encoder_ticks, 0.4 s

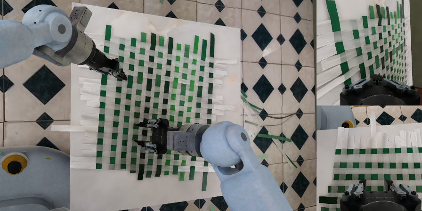R joints -124 16 71 122 8 -19 -62, 241 -323 61, 3 31 -95, 100 -9 0, 39. L joints -10 -90 76 -56 -145 42 -1, 399 -302 29, -27 -77 -57, -18 -54 82, 0. Camera 306 -20 849, 1 -43 -90, -1 -90 43
634,2225,2860,3440,2136,1829,1341,39,1937,1024,2913,1408,399,2527,2040,0

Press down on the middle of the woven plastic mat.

639,2187,2830,3462,2163,1789,1387,38,1943,1019,2921,1421,409,2528,2056,0
